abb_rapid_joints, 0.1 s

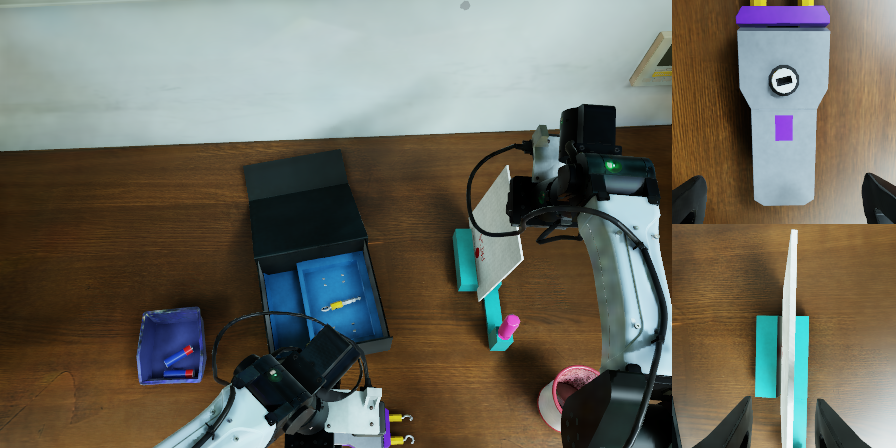R joints -8 112 110 -65 -8 -2, 462 -288 216, 39 9 -91, -4 -99 -12, 30. L joints -46 89 58 -49 10 44, 187 13 95, -2 -24 -97, -100 2 2, 72. Camera 60 -7 941, 47 0 -88, -3 -100 -1
T_ROB_R: MoveAbsJ [-7.5,112.2,109.7,-65.4,-8.2,-2.1], vmax, fine, tool0;
T_ROB_R: g_MoveTo 30.0;
T_ROB_L: MoveAbsJ [-46.3,89.0,58.0,-48.9,9.9,43.8], vmax, fine, tool0;
T_ROB_L: g_MoveTo 72.0;

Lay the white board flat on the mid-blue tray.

T_ROB_R: MoveAbsJ [-8.0,113.8,107.5,-64.1,-9.2,-1.7], vmax, fine, tool0;
T_ROB_L: MoveAbsJ [-46.2,89.0,58.4,-49.2,9.9,43.7], vmax, fine, tool0;
T_ROB_L: g_MoveTo 71.7;
